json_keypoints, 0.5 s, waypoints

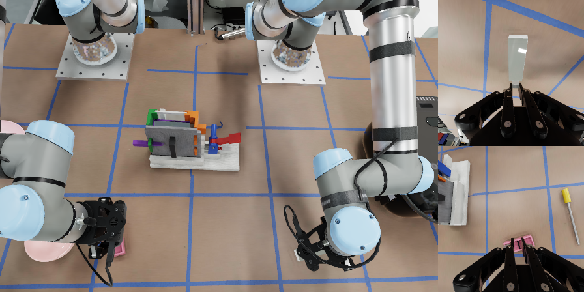R 675 -183 91, -9 23 -97, 99 -4 -10, 20. L 710 375 56, -8 30 -95, -97 -25 0, 18. Camera 826 17 823, -47 7 -88, 2 100 7
{"right": {"points": [686.7, -210.5, 207.5, 655.7, -182.7, 93.2, 695.2, -184.1, 89.1]}, "left": {"points": [719.2, 338.9, 170.6, 691.5, 370.2, 56.5, 727.8, 379.6, 56.4]}}

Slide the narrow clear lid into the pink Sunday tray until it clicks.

{"right": {"points": [774.8, -184.9, 238.8, 730.5, -92.7, 172.9, 753.1, -110.4, 145.2]}, "left": {"points": [716.8, 192.2, 223.9, 704.6, 201.3, 104.5, 723.9, 207.4, 104.7]}}
